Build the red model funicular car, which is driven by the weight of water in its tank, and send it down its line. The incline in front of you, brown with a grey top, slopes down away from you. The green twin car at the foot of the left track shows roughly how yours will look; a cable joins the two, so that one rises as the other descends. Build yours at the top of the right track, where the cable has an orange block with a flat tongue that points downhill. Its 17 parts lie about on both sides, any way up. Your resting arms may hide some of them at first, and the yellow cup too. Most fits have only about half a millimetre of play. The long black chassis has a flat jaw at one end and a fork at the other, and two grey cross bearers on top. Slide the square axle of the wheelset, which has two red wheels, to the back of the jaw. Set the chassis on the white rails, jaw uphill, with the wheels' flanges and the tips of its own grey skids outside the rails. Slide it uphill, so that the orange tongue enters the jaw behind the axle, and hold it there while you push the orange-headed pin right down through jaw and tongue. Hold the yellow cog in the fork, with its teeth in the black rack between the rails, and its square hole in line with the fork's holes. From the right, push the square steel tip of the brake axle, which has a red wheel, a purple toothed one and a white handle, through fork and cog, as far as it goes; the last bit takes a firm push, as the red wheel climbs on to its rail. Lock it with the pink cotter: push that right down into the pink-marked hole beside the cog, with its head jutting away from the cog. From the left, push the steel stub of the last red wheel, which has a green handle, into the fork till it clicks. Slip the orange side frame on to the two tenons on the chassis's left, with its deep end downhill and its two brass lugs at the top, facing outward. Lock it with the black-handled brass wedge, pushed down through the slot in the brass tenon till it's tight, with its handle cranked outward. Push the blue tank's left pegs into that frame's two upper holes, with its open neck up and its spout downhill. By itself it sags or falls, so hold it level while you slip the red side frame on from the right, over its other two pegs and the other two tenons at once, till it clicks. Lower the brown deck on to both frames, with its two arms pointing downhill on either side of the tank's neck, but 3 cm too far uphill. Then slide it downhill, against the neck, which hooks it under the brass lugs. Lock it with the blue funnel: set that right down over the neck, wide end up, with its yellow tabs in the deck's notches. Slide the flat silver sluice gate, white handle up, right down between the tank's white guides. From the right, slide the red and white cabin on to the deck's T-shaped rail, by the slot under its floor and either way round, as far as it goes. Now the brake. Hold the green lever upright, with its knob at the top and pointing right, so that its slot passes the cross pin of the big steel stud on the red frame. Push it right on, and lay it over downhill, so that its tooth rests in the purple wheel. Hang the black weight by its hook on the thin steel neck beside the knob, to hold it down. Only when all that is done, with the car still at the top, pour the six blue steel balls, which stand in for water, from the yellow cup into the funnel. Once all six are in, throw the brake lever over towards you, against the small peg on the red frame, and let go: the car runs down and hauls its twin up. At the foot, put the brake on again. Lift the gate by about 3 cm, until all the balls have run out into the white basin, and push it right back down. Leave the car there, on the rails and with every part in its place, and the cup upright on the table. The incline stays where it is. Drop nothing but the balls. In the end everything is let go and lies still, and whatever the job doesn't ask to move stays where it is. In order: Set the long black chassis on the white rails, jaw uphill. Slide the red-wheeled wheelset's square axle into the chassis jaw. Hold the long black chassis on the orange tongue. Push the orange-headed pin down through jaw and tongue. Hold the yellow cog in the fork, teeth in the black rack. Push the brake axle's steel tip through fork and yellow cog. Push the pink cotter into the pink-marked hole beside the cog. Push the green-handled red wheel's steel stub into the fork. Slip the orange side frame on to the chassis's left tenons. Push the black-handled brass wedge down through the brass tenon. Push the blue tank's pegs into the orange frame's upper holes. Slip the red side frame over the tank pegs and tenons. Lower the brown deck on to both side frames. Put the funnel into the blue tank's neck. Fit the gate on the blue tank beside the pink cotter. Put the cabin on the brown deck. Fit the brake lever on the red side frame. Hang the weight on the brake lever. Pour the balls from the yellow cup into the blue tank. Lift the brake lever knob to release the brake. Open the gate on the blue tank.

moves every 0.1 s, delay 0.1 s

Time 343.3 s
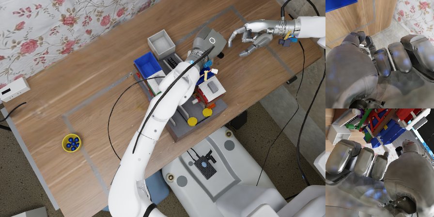C575 R566725365442551436567485427041e688701318 L543716360498592539535464587001e478691237

R505519510505498492500 L528526506507516521500
R504515505503498494500 L524522506506513518500
R503510503502498496500e495510501 L521520504505511515500
R501504502e496512499 L517515504504509512500
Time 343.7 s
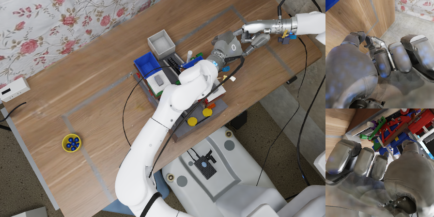C575 R568733368450560438567481428041e685703320 L553725363481585550561470574001e482689246

R499498502 L513513503503508510500
R499496502 L508508502502505507500
L505505501501503504500e504504505
L502503501e503505502
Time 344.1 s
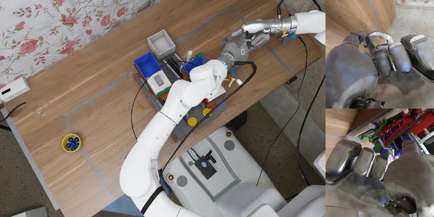C575 R568733369451561438567481428041e684706319 L558729364475580555571476566001e484688251

Re499505498 L501502501
Re499505498
hold
hold
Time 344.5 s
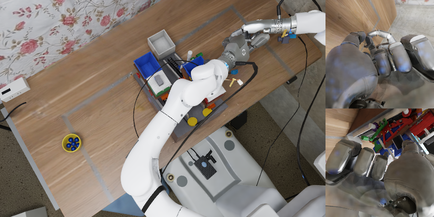C575 R568733369451561438567481428041e684707319 L558729364476580555571476566001e485689251

hold
hold
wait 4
R496506494499500500500
R493511489498499501500
